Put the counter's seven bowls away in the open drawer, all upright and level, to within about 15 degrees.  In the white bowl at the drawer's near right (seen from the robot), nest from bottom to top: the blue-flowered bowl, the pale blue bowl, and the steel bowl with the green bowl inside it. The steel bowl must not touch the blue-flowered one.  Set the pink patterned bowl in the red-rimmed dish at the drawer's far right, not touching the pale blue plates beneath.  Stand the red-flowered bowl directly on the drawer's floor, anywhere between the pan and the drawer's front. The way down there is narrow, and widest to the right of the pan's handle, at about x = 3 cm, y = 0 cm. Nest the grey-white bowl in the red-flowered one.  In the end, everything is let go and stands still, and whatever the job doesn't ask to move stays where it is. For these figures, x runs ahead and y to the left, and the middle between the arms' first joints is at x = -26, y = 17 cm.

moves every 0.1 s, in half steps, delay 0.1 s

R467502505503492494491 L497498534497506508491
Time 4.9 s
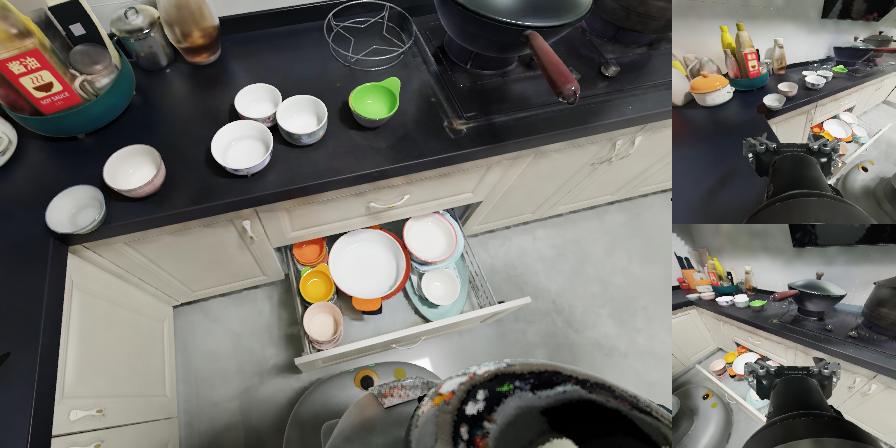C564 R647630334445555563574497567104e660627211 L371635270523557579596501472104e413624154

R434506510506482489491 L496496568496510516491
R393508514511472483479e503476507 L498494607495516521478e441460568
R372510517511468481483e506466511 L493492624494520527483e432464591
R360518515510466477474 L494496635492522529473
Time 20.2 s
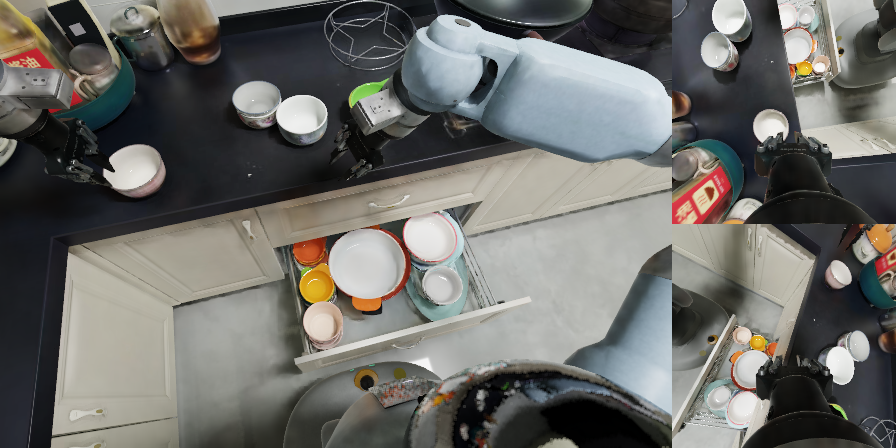C564 R495641350456589513451464579034e611582310 L396634337500599515504515401027e421557239

R411470604495518509500e395480526 L494498499
R418478615497518506500 L496498499
R422486614495516505500
R425490610495516507500 Le517490507
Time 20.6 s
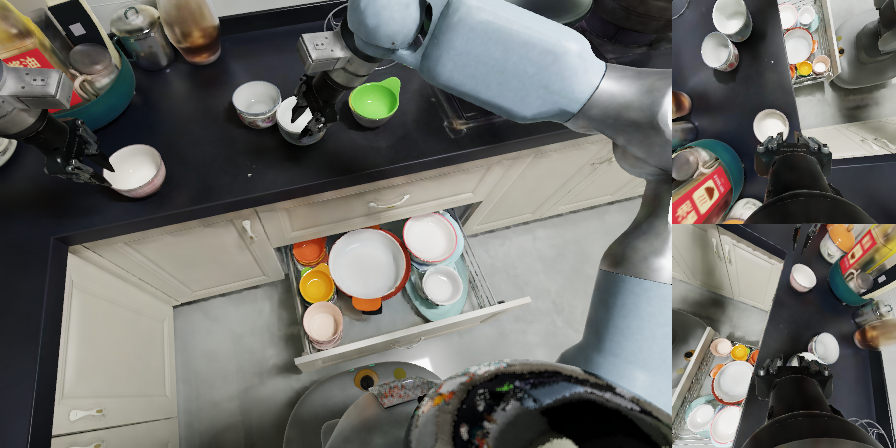C564 R475635369453587515461464585034e590579315 L396633337500599515505515401027e424555240

R444492591497514508500 Le521486507
R461492569497512506500 L494498499
R484496538498506502500 L496500499
R498500516
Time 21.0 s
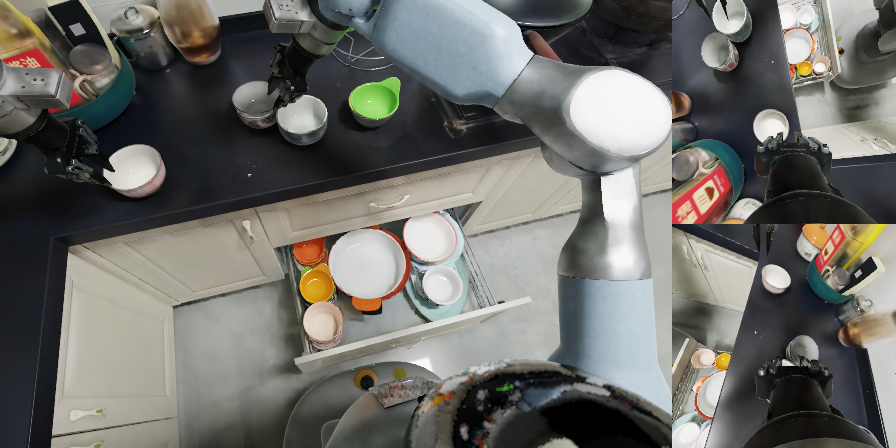C564 R464633384451585517469465588034e572582318 L396633337500599515505515401027e426553241

R505502505
R502504500
R502504500
R502504500
R502506500
R502506498
R502506498
R502504500
R504504501
R504504501
R502504500
R491524507
R480542513
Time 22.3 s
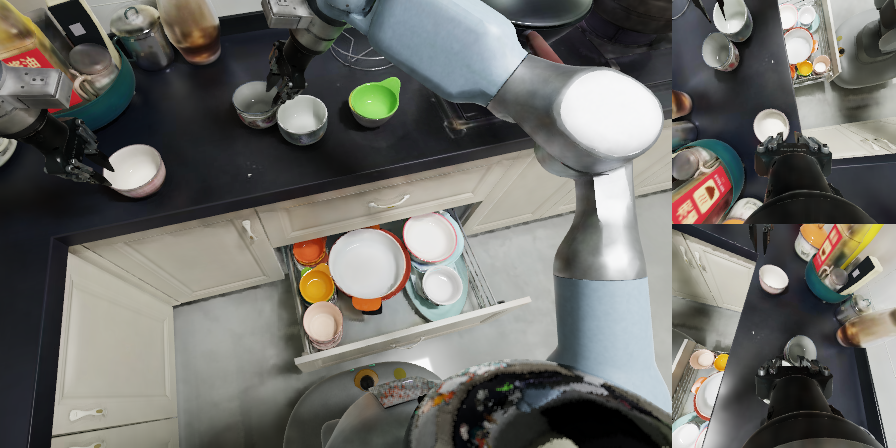C564 R463633385451585517470465589034e570583319 L396633337500599515505515401027e426553241

R476552511
R480544509
R484538510
R485538508
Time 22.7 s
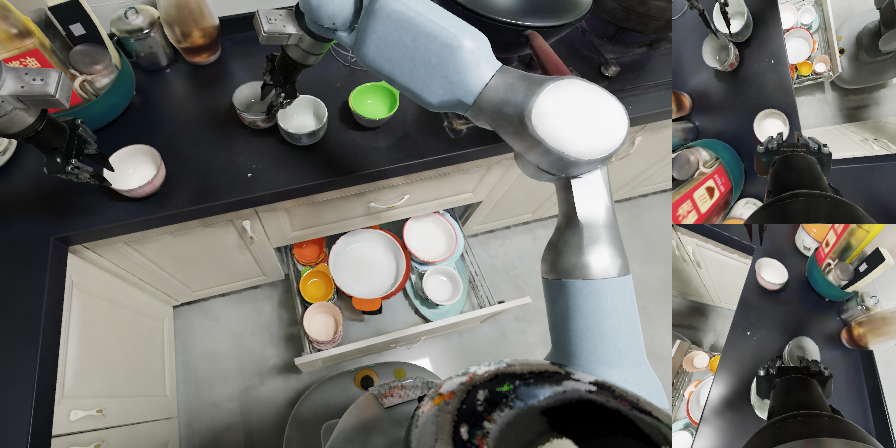C564 R459641387451585517469465589034e566587320 L396633337500599515505515401027e426553241

R485536508
R485536508
R493522505500502500466
R500510502500502500466
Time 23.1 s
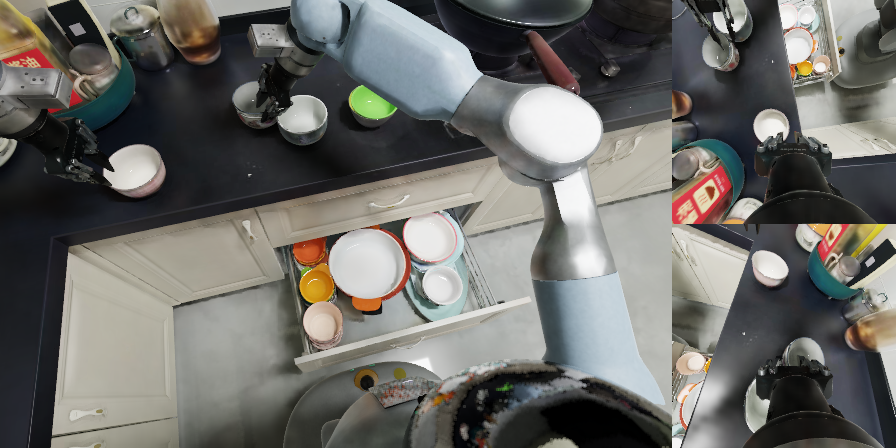C564 R455647389451585517470465589029e562590321 L396633337500599515505515401027e426553241

R504504501500500500477
R504502503500500500491
R504502503500500500491
R504502503500500500491
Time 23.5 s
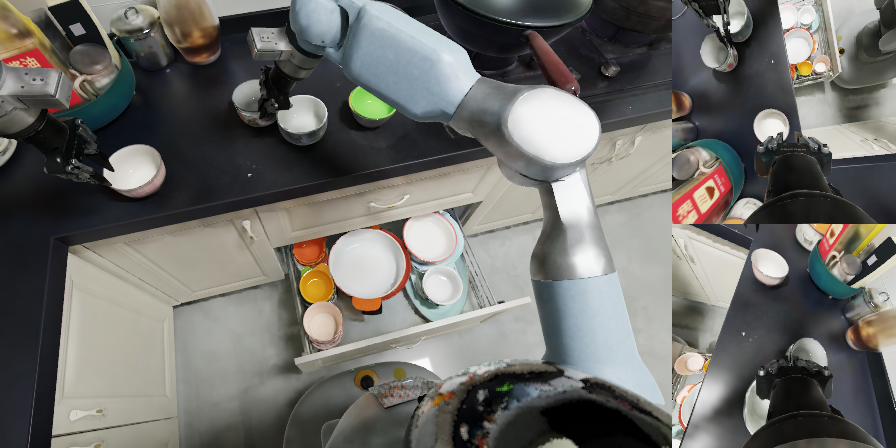C564 R455648388451585517470465589010e562590321 L396633337500599515505515401027e426553241

R504476503
R504452503
R501426504
R499414506
R499424506
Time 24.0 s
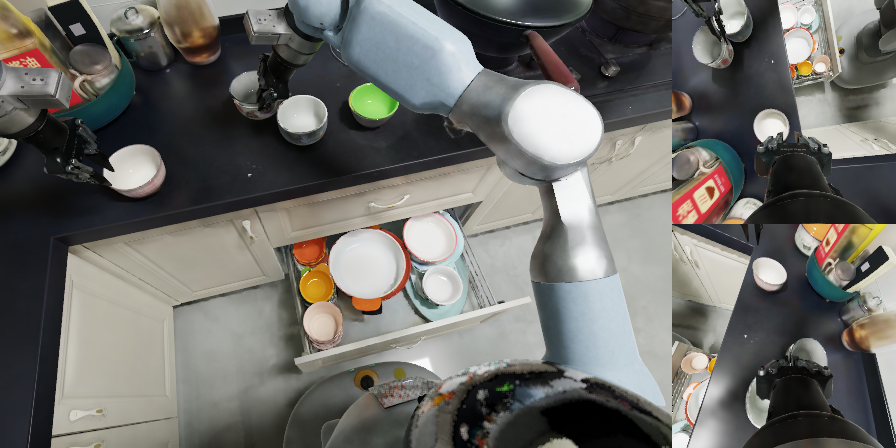C564 R456639388452586516469466589010e560587319 L396633337500599515505515401027e426553241

R499438506
R501466506
R501484506
R502494502
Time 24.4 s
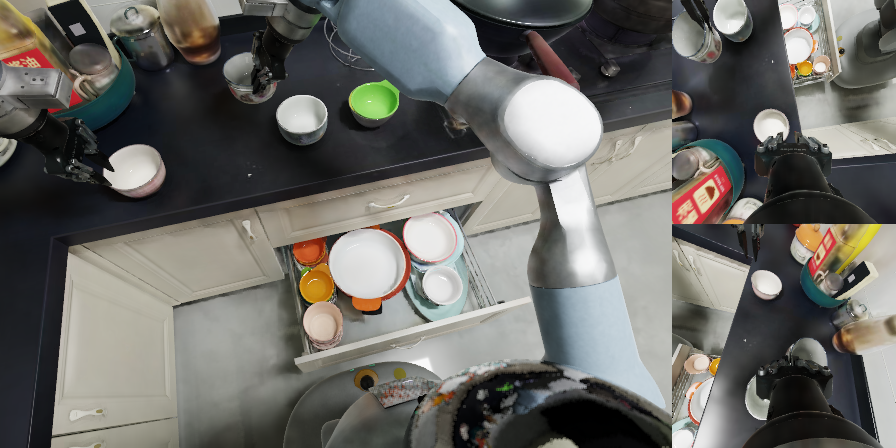C564 R455630388451586517469465589010e557584317 L396633337500599515505515401027e426553241

R502496502
R502496502
R502496502
R502496500
R502496500
R502496502
R501494504
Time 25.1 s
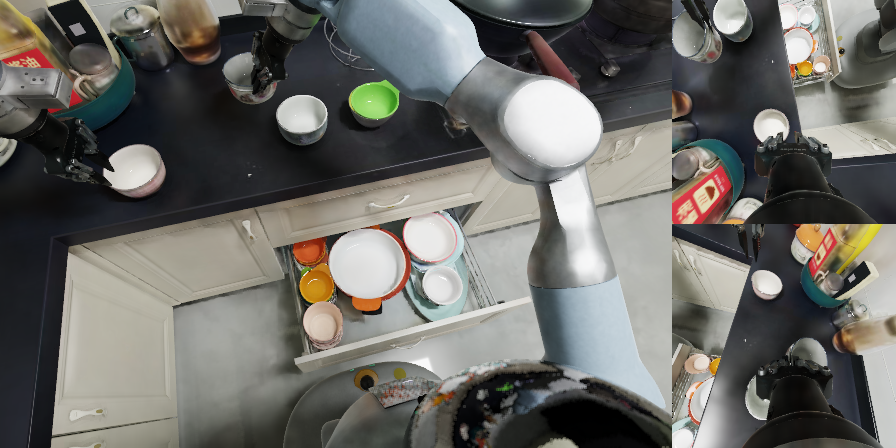C564 R455630388451586517469465589010e557584317 L396633337500599515505515401027e426553241

R502494502
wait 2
R500496502
R502496502
R512478488
R524460473500498500491
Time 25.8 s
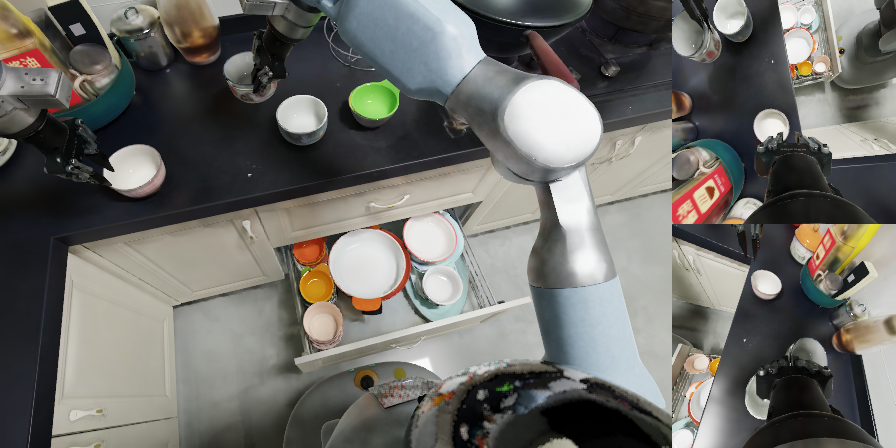C564 R456630388451586517469465589010e559583317 L396633337500599515505515401027e426553241

R546464450502494500491
R561484428502492498491
R575500406500488498491
R575502392502486498491
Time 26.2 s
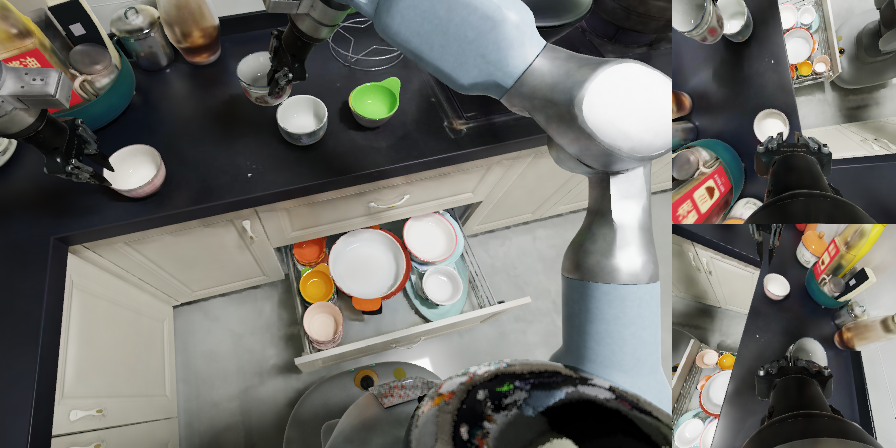C564 R467624379451586516467465587010e575577316 L396633337500599515505515401027e426553241

R581502391502486498491
R582502389502484498491
R581502391502486498491e610480452
R583502393502488498491e606480443
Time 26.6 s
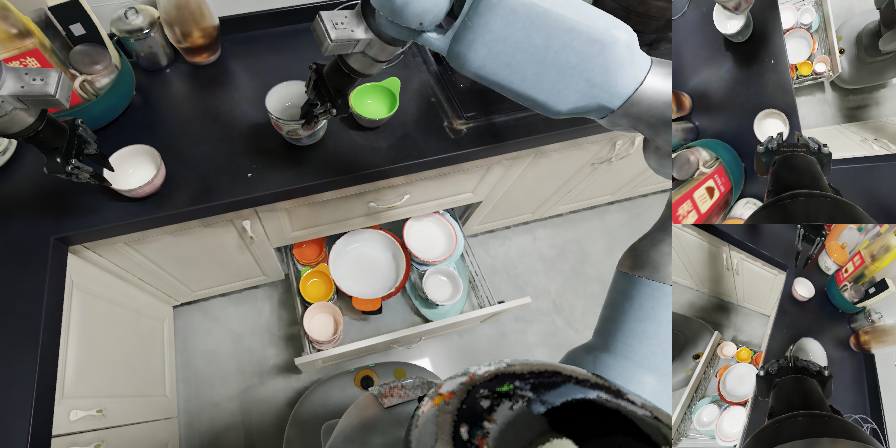C564 R484625358450586513459464584010e601575310 L396633337500599515505515401027e426553241

R587504396505486497491
R586506398502488498491
R586516400502486498491
R585524404502484498491
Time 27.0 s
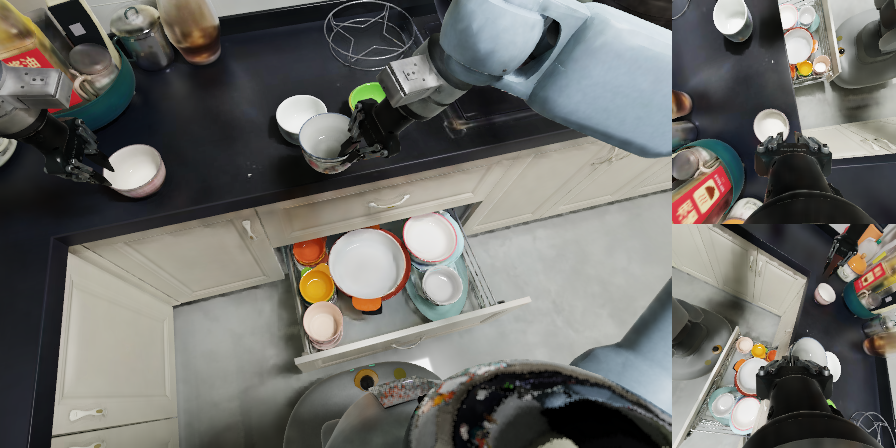C564 R501625338450586510452463580010e621575299 L396633337500599515505515401027e426553241

R583550418502482498491e588534443
R579570433502482498491e581546446
R572596452500482498491
R564608465500480500491
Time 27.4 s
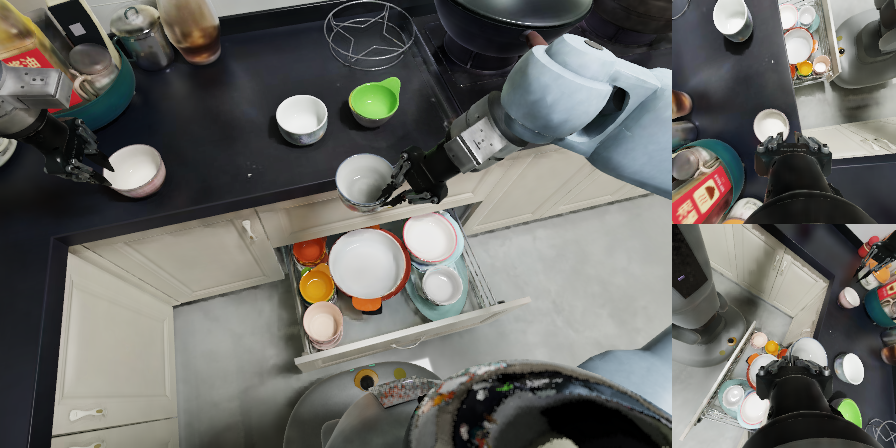C564 R518636324450586506443462572010e639583289 L396633337500599515505515401027e426553241

R558622478498480500491
R553624484496480499491
R551624485496482499491
R548622487496482499491
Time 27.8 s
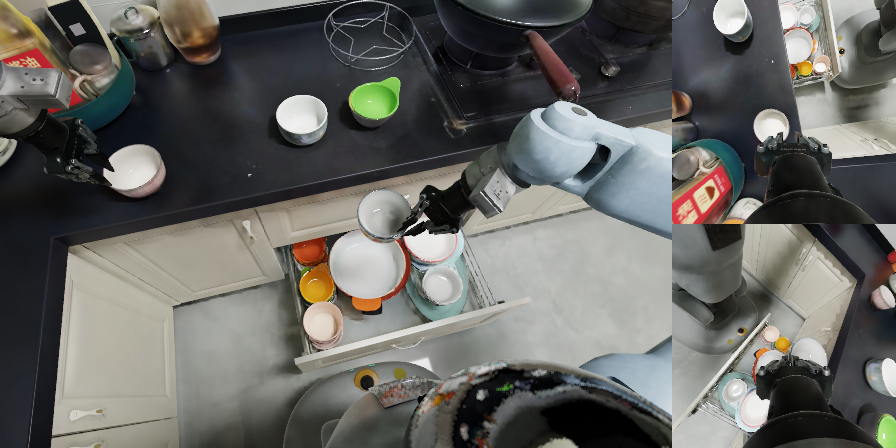C564 R530660321450586499432461563010e648596284 L396633337500599515505515401027e426553241

R548622487496480499491
R550622487498482500491
R550622487496484501491e519548485
R550622487496482501491
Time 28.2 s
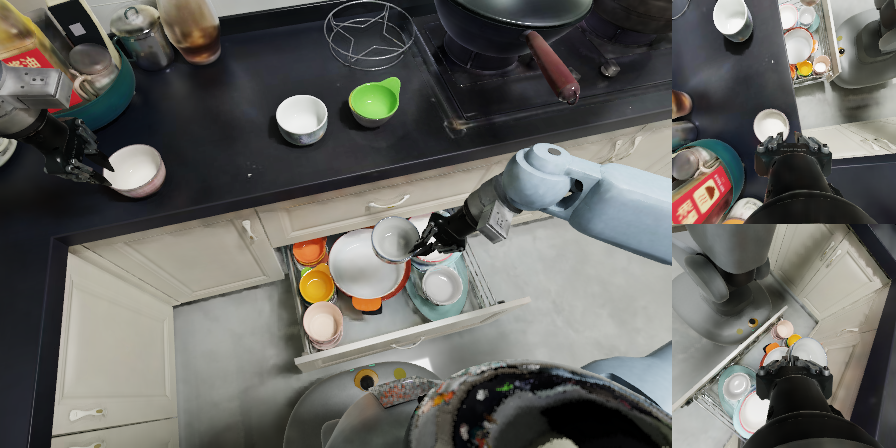C564 R540684319451587491423462552010e653606281 L396633337500599515505515401027e426553241

R552624490496482499491
R552622492496484499491
R552622490496484499491
R552622490496484499491
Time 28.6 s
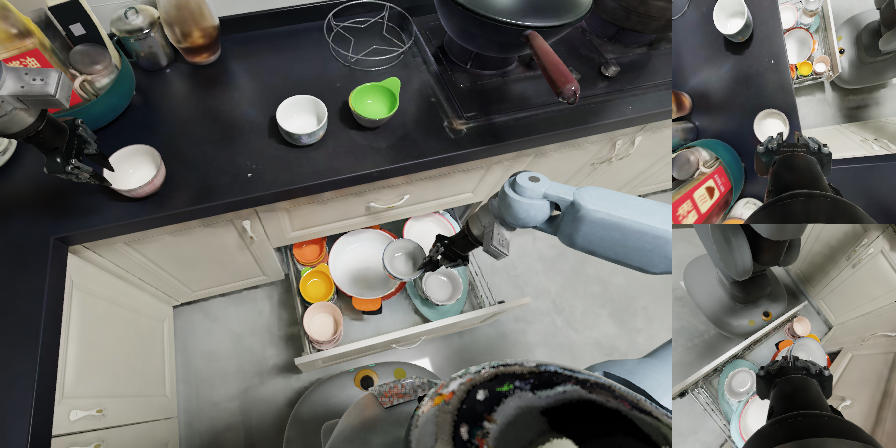C564 R551709319452586484417461540010e653612282 L396633337500599515505515401027e426553241

R550616489496484499491
R550612491498484498491
R540588492498488498491
R530568490496492499491
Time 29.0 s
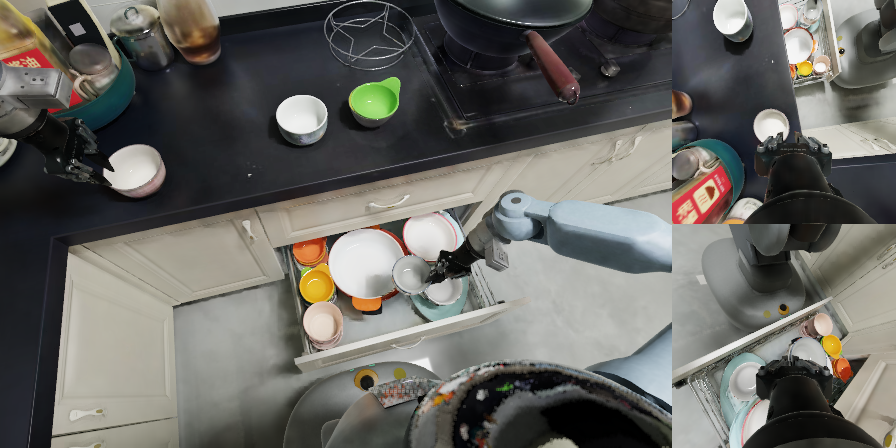C564 R560731318455587478412462530010e651615287 L396633337500599515505515401027e426553241

R513534496
R507512497
hold
R497500495
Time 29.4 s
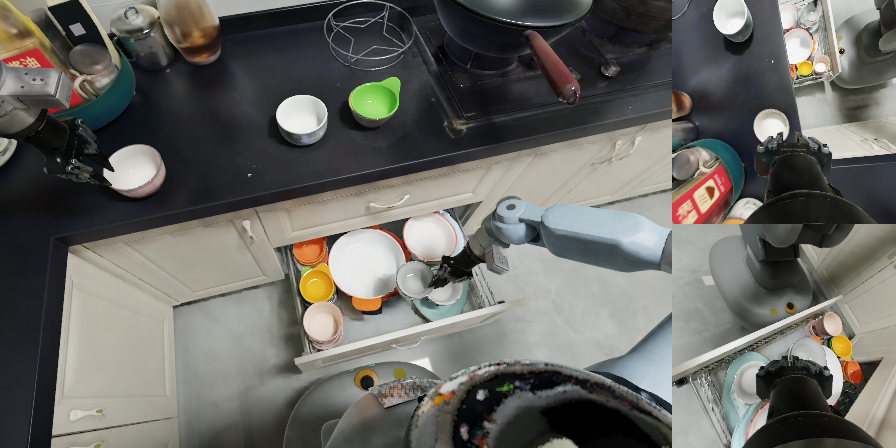C564 R563738317456587476412463528010e649617289 L396633337500599515505515401027e426553241

R496500497
hold
R496500497
R498500498
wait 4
R512526477499500496491
R525550457497500491491
R531572444494498489491
R528580448494500489491
R519586467497500493491
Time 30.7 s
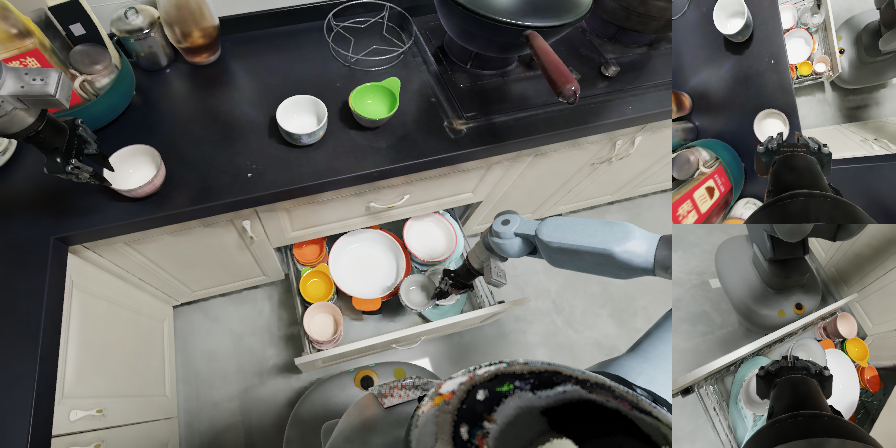C564 R567748310461588475410468528010e648620291 L396633337500599515505515401027e426553241

R513586482
R507586491
R509588495
R503580496e446530552
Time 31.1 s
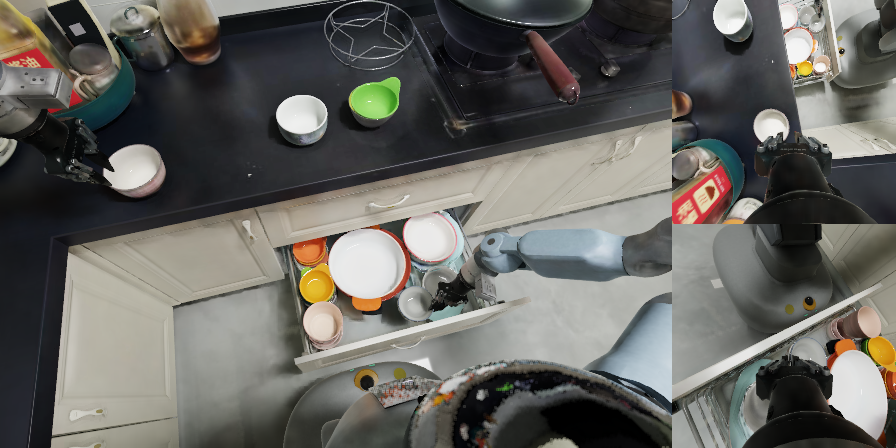C564 R568765307462589474409469528010e642626298 L396633337500599515505515401027e426553241

R496574497e441526554
R484556498
R478544499
R478538497
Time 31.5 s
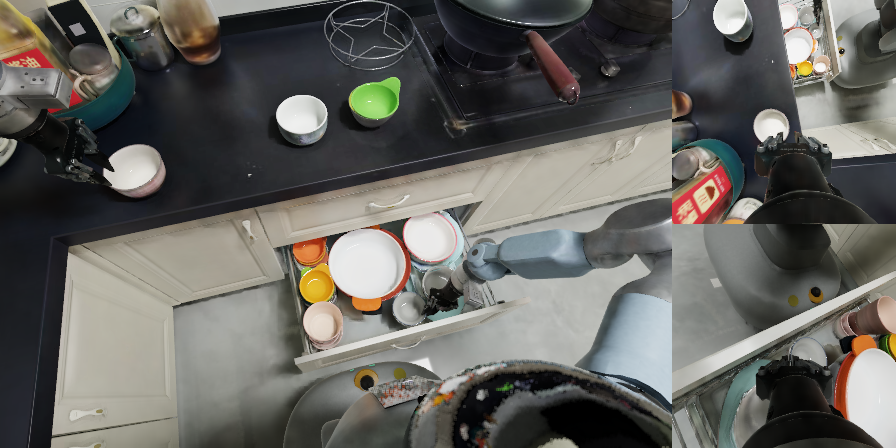C564 R566778306462589474409470529010e632632307 L396633337500599515505515401027e426553241

R482536499e448514535
R494538499e446510534
R504536501
R510522503
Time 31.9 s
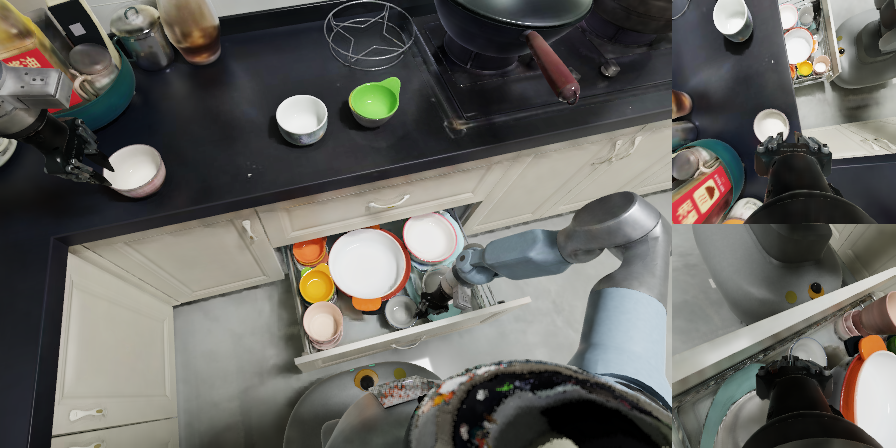C564 R561785306462588473409469528010e623636313 L396633337500599515505515401027e426553241

R506510499
R502502498500500498516
R502502498500500498516
R502500498500500498513
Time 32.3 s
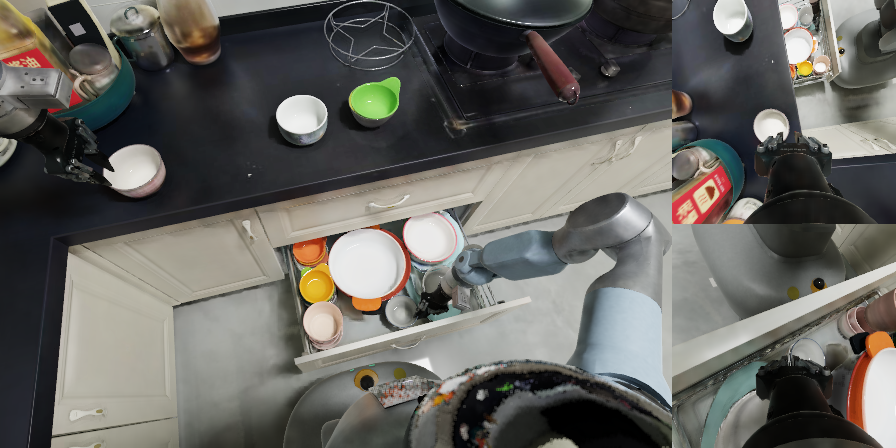C564 R562787306462589474409470529016e622637313 L396633337500599515505515401027e426553241

hold
hold
R504502499
R504502499
hold
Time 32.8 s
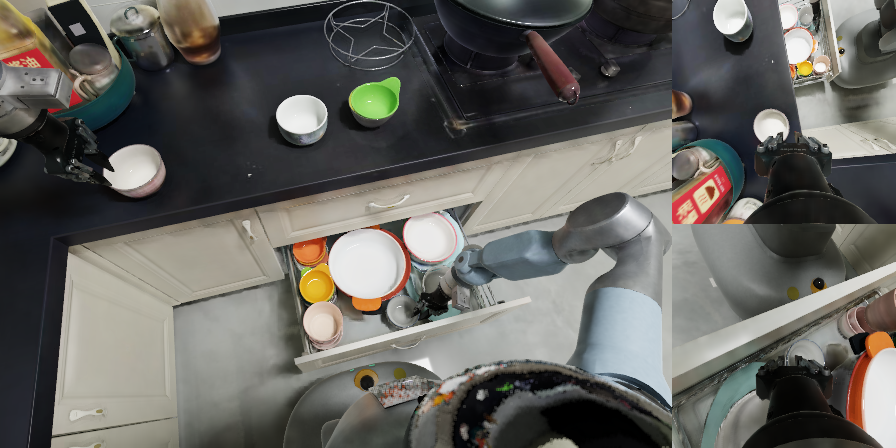C564 R562787306463589474409470529024e622637313 L396633337500599515505515401027e426553241

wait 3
R513470510
R526440518
R528414527
R523402522e542422478
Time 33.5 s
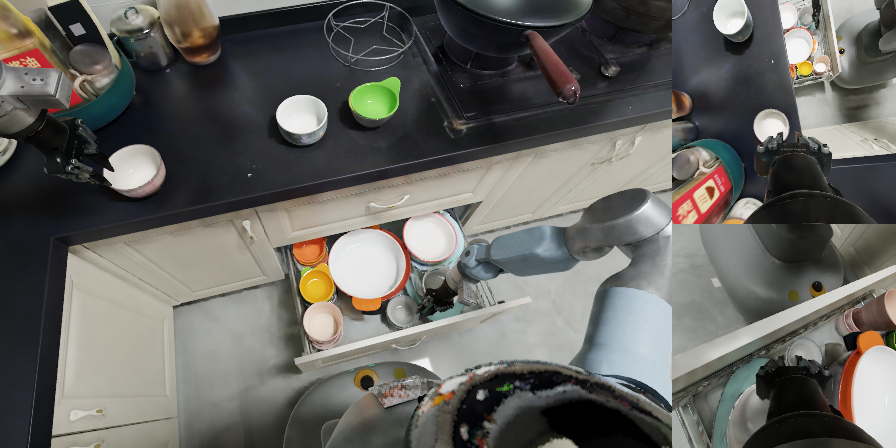C564 R566779308463589474409471529024e627630311 L396633337500599515505515401027e426553241

R507388519e543418470
R498380516
R490374515
R487374516
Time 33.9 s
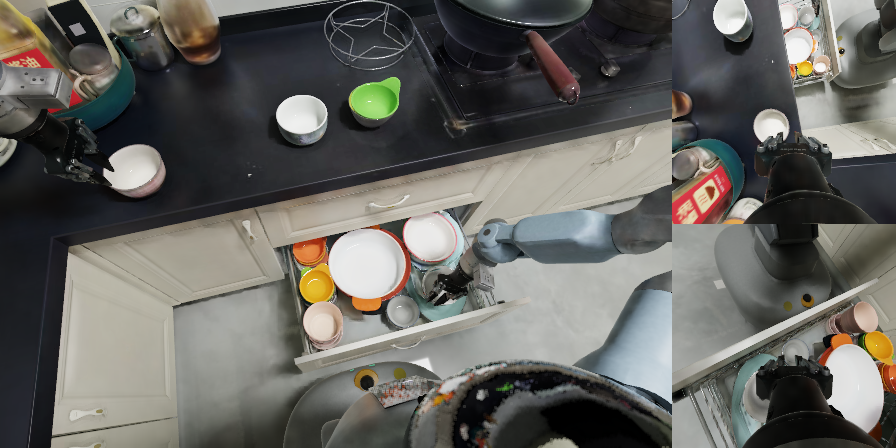C564 R569757312464589474409472529024e636615304 L396633337500599515505515401027e426553241

R479374531504504503500
R475374543506508501500
R466376562508512499500e524462459
R458380575510514498500e514468472
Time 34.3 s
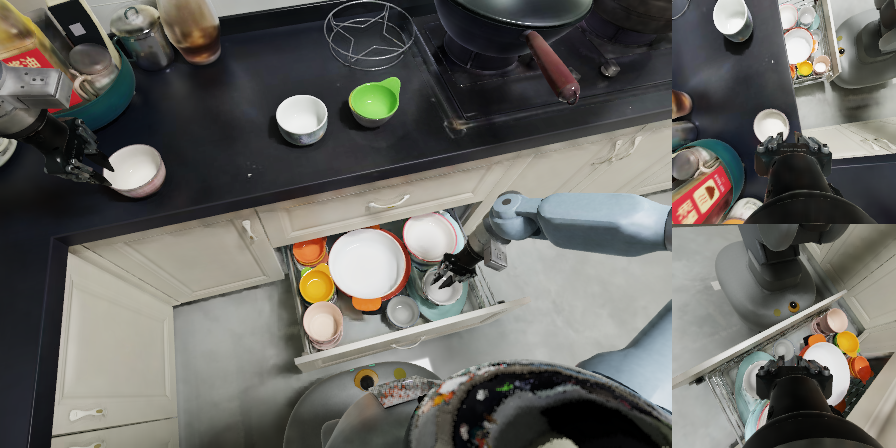C564 R565732319463590477410472533024e642603295 L396633337500599515505515401027e426553241

R455380584512516498500
R457380582512516498500
R459380583513516496500
R459380585513516496500
